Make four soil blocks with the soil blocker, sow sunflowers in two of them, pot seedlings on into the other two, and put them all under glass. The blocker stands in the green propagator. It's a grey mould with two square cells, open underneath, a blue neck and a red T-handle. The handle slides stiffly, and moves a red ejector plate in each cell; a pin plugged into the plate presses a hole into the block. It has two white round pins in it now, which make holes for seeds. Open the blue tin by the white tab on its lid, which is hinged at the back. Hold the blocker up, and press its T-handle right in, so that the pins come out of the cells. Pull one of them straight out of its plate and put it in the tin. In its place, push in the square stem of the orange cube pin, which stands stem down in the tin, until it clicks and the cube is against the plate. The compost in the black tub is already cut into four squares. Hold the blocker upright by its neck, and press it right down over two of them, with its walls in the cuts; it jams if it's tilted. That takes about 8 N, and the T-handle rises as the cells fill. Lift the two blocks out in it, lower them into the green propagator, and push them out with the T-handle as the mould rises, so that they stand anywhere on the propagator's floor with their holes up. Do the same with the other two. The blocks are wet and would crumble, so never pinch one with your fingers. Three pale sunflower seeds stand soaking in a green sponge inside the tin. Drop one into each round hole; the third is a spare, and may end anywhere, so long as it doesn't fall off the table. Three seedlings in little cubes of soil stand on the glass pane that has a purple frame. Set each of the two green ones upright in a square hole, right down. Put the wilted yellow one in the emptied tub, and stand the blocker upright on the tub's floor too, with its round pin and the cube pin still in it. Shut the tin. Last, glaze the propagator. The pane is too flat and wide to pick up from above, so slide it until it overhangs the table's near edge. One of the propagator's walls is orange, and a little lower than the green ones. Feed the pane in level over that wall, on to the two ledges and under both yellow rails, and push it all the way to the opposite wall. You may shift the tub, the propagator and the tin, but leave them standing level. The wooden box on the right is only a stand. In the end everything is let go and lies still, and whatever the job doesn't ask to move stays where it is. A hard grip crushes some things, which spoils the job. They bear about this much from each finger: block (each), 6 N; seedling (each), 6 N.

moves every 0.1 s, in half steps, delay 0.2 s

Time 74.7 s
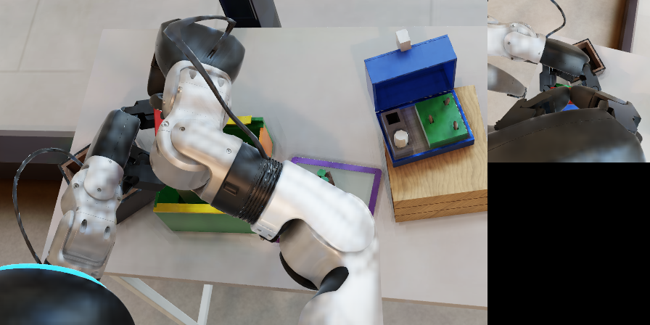C561 R441656348435575490488502599000e485641301 L438685347581558512488496599019e406670283

R494514503 L502492502
R498508502 L502494502
R500506502
R500504500
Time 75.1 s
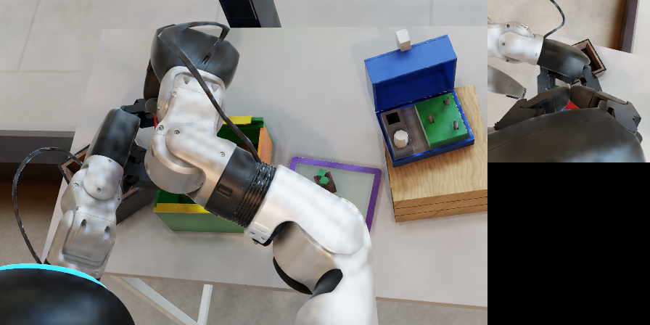C561 R439658348435576491488502599000e484642301 L438684347581557513489495599019e406670283

R502504500
R502504500
R500504500
hold
hold
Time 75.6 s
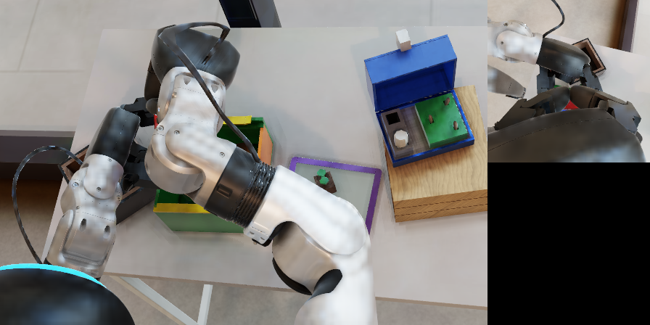C561 R439658348435576491488502599000e484642301 L439684347581557513489494599019e406670283

hold
R500510502 L500504502
R499518504 L499508506500498498490
R499524506 L499512508
R499526506 L499512508
